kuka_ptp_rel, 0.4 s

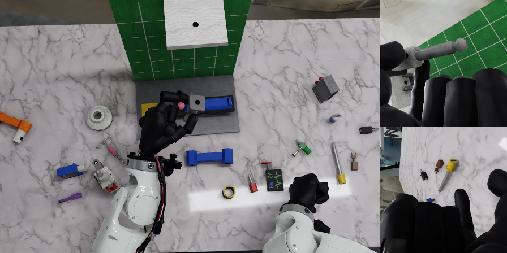R joints -64 -22 4 -123 -105 42 73, 283 -348 81, -15 -49 -86, -96 27 1, 35, tips -21 -133 199, -8 -174 194, -30 -137 94, -13 -136 82, 2 -128 80. L joints 98 -90 -66 -101 32 -3 17, 460 -33 288, 26 -95 19, 97 25 -7, 22, tips -31 152 184, -21 171 180, -29 139 85, -18 136 76, 1 130 70. Camera 165 -24 1124, 29 0 -96, -2 -100 0

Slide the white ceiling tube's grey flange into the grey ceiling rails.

R: GRIP(38.9)
L: PTP_REL {A1 -9.30, A2 -8.81, A3 -0.98, A4 12.19, A5 -2.25, A6 -9.29, A7 9.64}
L: GRIP(0.0)
